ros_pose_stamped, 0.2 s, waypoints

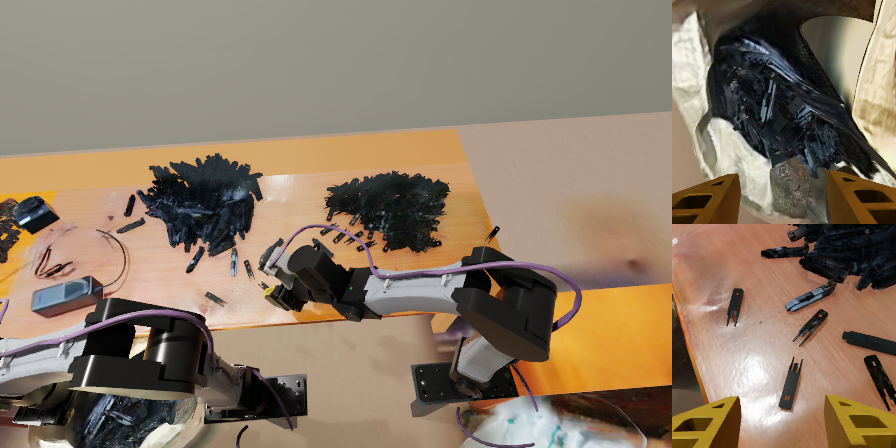R 211 167 108, 40 72 -57, 88 -48 1, 39. L 15 537 106, 4 19 -98, 99 -17 0, 40. Camera -117 47 826, 54 -3 -84, -7 -100 -2
right_pose: {position: {x: 0.2108, y: 0.1665, z: 0.1082}, orientation: {x: -0.759, y: -0.454, z: -0.402, w: 0.236}}
right_gripper: {position: 0.0388}
left_pose: {position: {x: 0.0145, y: 0.5374, z: 0.1058}, orientation: {x: -0.761, y: -0.641, z: -0.076, w: 0.062}}
left_gripper: {position: 0.0398}

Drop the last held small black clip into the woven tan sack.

right_pose: {position: {x: 0.2106, y: 0.1666, z: 0.1083}, orientation: {x: -0.759, y: -0.454, z: -0.402, w: 0.237}}
right_gripper: {position: 0.0397}
left_pose: {position: {x: 0.0129, y: 0.5364, z: 0.1080}, orientation: {x: -0.763, y: -0.639, z: -0.071, w: 0.061}}
left_gripper: {position: 0.0405}
